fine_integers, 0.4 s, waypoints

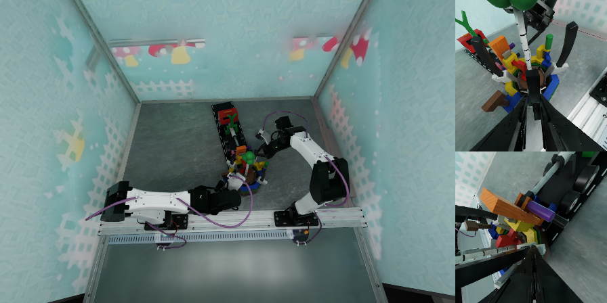R 284 -136 127, 3 68 -73, 68 -55 -49, 0. L 125 -29 168, 66 -50 -56, -65 -76 -8, 19. Camera -148 6 953, 48 0 -88, -2 -100 -1
28420,-13629,12666,-22648,-8708,-3757,0,12454,-2891,16796,23935,-9365,13051,1877

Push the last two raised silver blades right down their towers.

29283,-14573,15201,-22599,-8537,-3658,0,12321,-2989,15015,23141,-8954,13672,1936
